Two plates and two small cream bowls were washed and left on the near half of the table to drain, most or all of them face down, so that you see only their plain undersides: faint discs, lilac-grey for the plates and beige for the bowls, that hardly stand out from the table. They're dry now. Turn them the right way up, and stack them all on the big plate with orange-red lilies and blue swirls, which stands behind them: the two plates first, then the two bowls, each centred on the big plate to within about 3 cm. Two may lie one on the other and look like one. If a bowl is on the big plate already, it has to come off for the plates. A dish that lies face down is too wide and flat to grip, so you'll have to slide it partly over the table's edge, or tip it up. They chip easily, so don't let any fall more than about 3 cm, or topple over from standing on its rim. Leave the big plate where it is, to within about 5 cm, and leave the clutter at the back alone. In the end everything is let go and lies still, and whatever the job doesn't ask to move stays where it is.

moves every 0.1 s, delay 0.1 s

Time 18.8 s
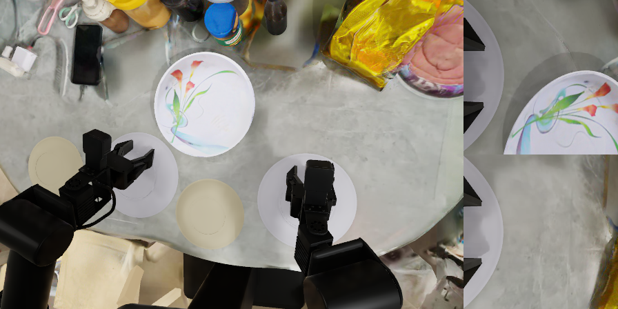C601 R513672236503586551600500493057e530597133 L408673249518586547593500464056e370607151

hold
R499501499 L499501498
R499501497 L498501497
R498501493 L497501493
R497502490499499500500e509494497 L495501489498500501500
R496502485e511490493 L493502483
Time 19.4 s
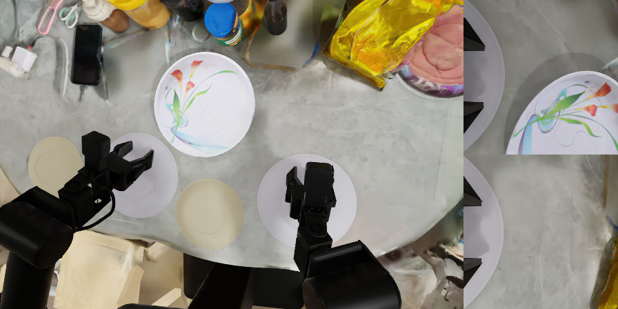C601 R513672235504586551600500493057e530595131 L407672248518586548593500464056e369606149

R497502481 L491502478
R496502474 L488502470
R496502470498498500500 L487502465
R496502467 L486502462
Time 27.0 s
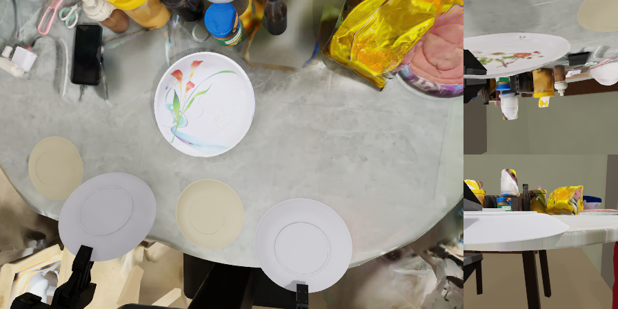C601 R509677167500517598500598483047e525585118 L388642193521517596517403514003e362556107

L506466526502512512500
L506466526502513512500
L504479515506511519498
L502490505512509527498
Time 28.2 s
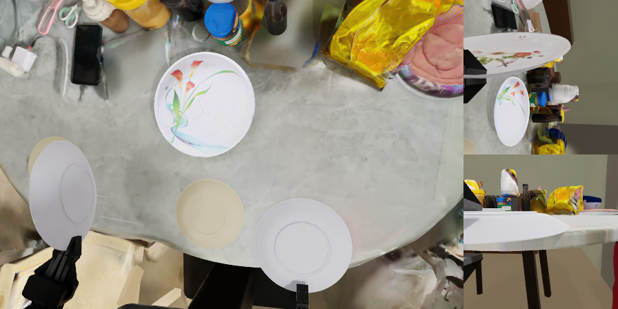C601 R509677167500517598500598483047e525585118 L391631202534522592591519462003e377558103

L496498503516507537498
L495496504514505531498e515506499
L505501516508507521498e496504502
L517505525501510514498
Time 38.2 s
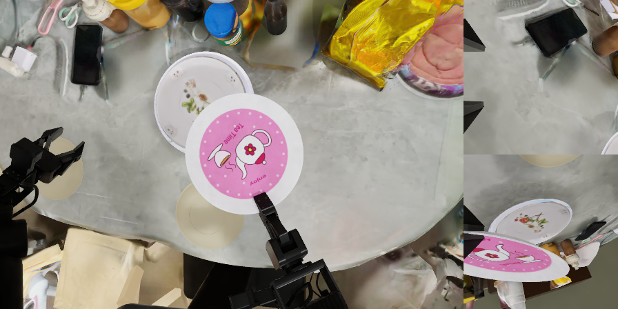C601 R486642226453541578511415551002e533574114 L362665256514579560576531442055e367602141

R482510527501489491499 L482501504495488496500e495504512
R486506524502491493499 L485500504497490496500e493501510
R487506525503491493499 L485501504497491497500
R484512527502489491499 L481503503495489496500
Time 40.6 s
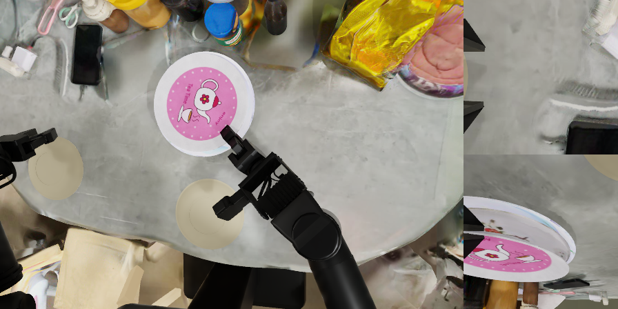C601 R464667259440554559462416538002e535606157 L334672260499592540600500502055e365609168

R498502501 L497501500
hold
L499501499
hold
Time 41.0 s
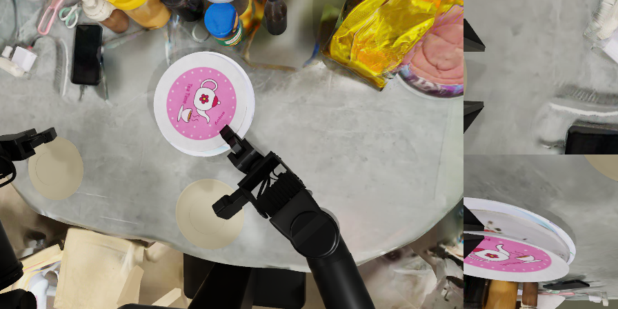C601 R463667259440554559462416538002e534607157 L333673260498592539600500504055e366609169

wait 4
L499503500
L500506500
L501506500
L501506500
L500506500
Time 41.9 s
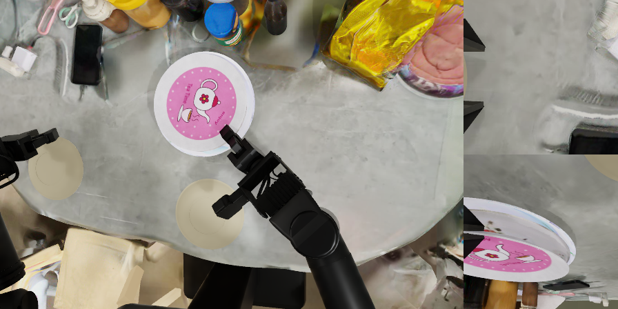C601 R463667259440554559461416538002e534607158 L333675260498592539600501504055e366610169

L501505500
L501505501
L501506501
L501505501
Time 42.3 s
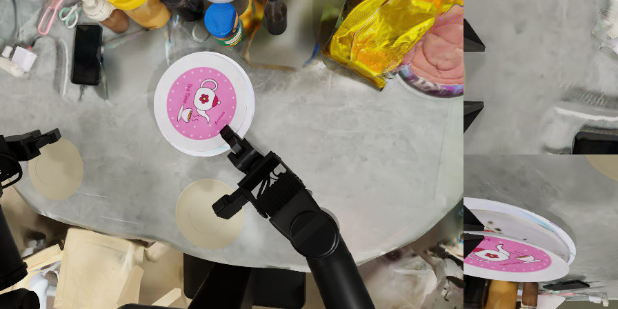C601 R463667259440554559461416538002e534607158 L333677260498592539600501504055e367610170

L501504500
L501503500
L501503500e495498499
L500500500
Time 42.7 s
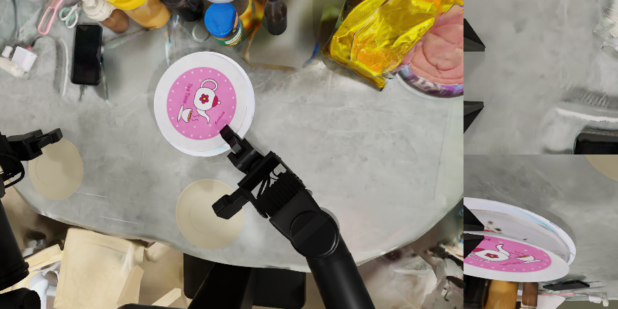C601 R463667259440554559461416538002e534607158 L333678261498592540600500505056e367610170

L500500500500500500500
hold
hold
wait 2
R500501500500500500514 L502501499
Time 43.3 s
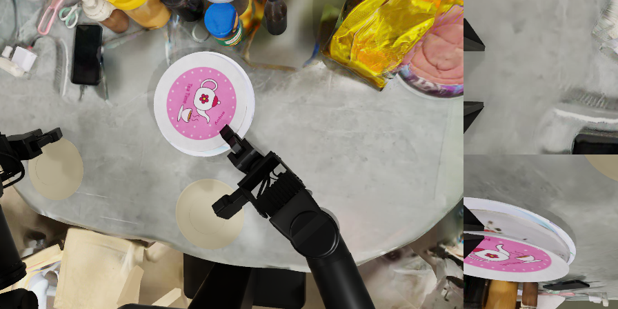C601 R463667259440554559461416538002e534607158 L333678260498592540600501505056e366610169

R500501500500500500507 L502502497
R502501499500500500507 L503502492
R503500498 L503502488499501499500
R507499493499500499506 L501502482
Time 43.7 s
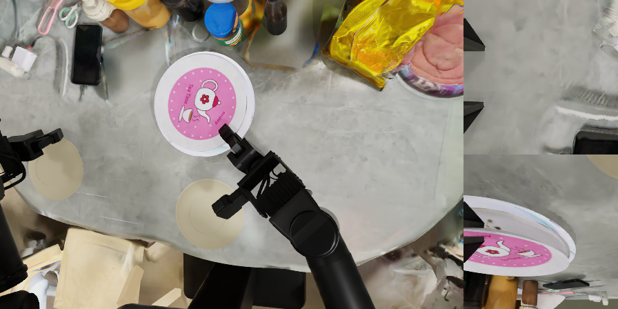C601 R463667259440554559462416538010e535607157 L334678259498592540600500504056e367610168

R511499489499500499505 L499502477
R515499484499500500508 L499502472
R518498482499500500506 L501502470
R520494479499501500511 L501502468
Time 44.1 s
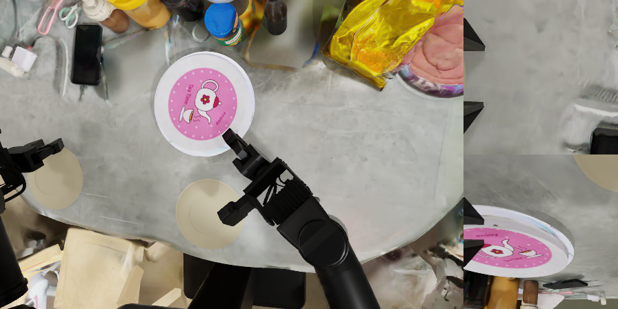C601 R467665255440554559461416538018e538604154 L334678251499592540600500504056e368609160

R521491477498501500508 L501502468e498491470
R514494481493505503534 L501502468e497490470
R507497486489508506530 L498502467
R501497490489508506520 L498502472
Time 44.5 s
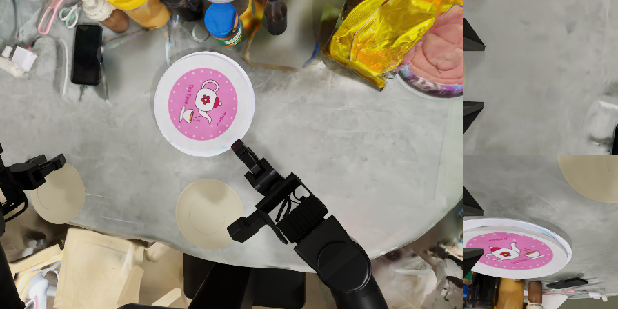C601 R473662248441556558466417545044e542599147 L335678240499592540600500503056e368606150

R501499493491508505505 L499502476
R500499495492507505500 L500502483
R500500494491507505500 L501502487e495493489
R500499495492507505500 L501491493502497498500e498494489
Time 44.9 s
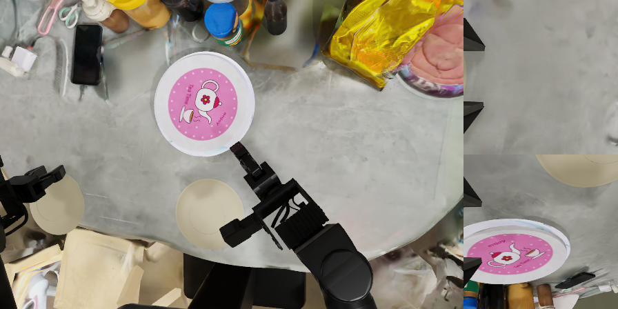C601 R473661246442559557478422559056e538599143 L335678233499592540600500504056e370604143

R499499494492507504500 L499481495503495497500
R500500495491507504500 L497479491507491496500
R499499495491508505500 L498483484510488494500
R499500495492508505500 L498488475509487492500
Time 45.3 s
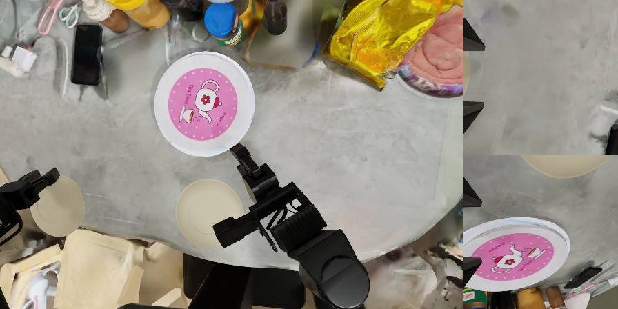C601 R472660244444562555490429570056e534599139 L335672231499588547599494513056e374602138

R498500494492507505500e495498494 L497489474510487491500e523489474
R499501495492507504500e497498495 L496490474510487491500e519486475
R496500495492507504500 L493492470508487492500
R495500494492508505500 L496494472509488490500
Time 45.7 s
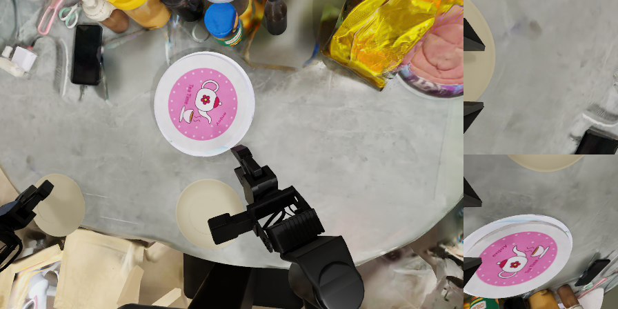C601 R472659243446565554502437578056e531599137 L335667222501579561593477528056e384598129

R495501495492508505500 L495497469508489490500
R496502495491507505500e500499499 L494500466507489490500e495471472
R495501496492507505500e504499500 L496501467507490489500e496473476
R495501496493507504500 L496503467506491488500
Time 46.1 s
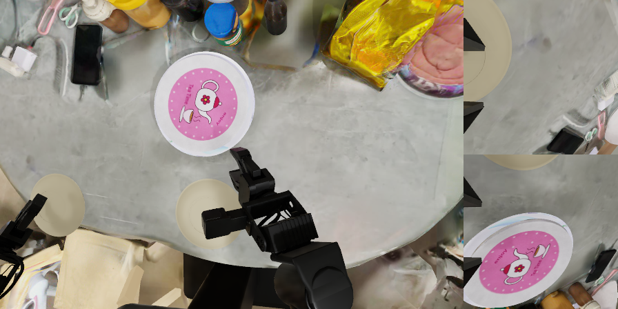C601 R470659242448567552516447584056e527599135 L335664213502568573582457538056e385589118

R494500496492507504500 L498501470507492488500
R494501495492508504500e497501499 L497500471508491487500e497483488
R494501496492508504500e502500501 L498501470507492487500
R494501495492507504500 L498502470507493487500
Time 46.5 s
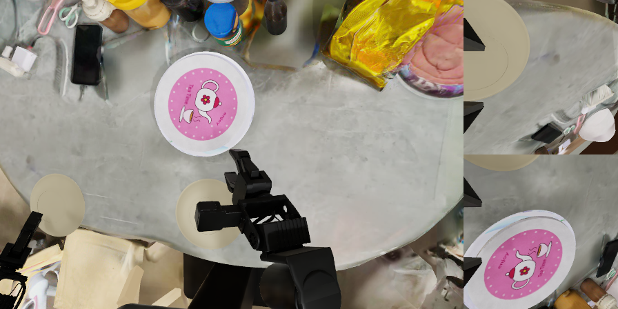C601 R468659241450570551528458586056e525600134 L334664202504557582567437540056e385583113

R494500497493507505500 L497500473508493486500
R494500497493508505500e498502502 L496501473508493485500e486489495
R495501496492508504500e502502504 L496502474508494485500e480488495
R494500497493507503500 L499509473506496485500
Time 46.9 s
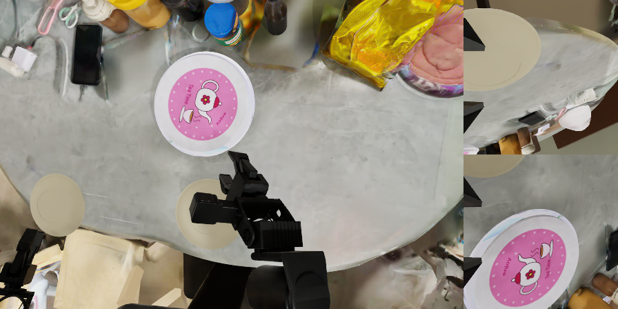C601 R467660240451573549541470586056e523600134 L334663192506543590547419536056e383581112

R494500497493508504500 L498511476507496485500
R494500497493508504500e498503504 L497514482508496485500
R494501497493509504500e504504507 L497517487507496484500e471510517
R494500498493508504500 L498520494507497484500e467515523
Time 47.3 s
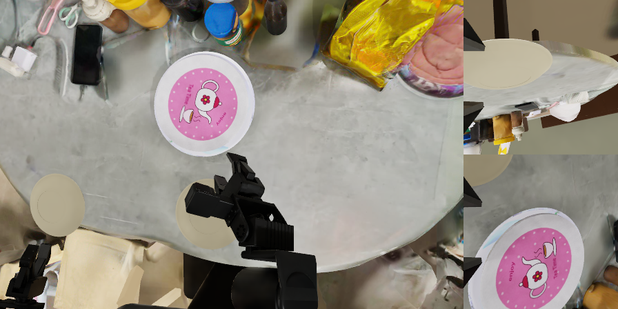C601 R465660239453575547553481583056e520601135 L333667182508530595525407528056e376582115

R494500497493507504500 L500524497507500484500
R494500497493508504500 L501520509506500487490
R495500497494508503500e501504507 L500515518504500492490
R496500499496505502500e511504509 L500508515503500495493
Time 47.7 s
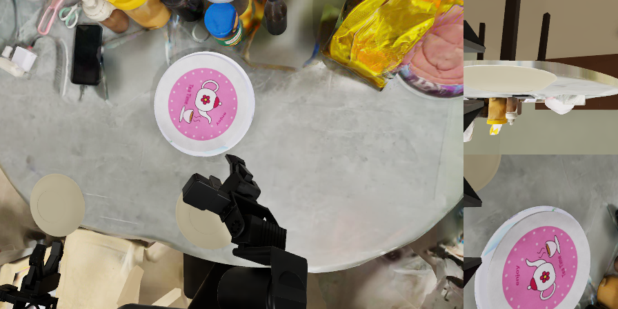C601 R463660237455577545563492577056e516603136 L333675181510520598505402519050e366589125

R498500500498502501500 L501504512
R498500499498503501500 L501501512
R498501498498503501500e506502505 L501500511
R499501498498502501500e511502507 L501499509
